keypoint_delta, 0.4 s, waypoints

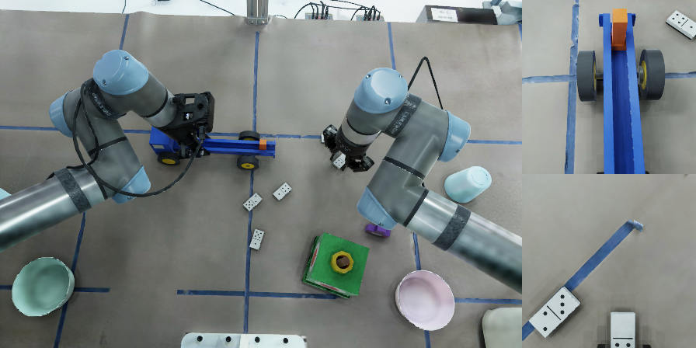R 207 783 325, 0 100 0, 68 0 -73, 35. L -130 765 357, 35 94 0, -4 1 -100, 33. Camera 807, 1 94 35, 100 -1 0

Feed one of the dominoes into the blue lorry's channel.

R500506500503499498497500505 L500500501500499531499500465
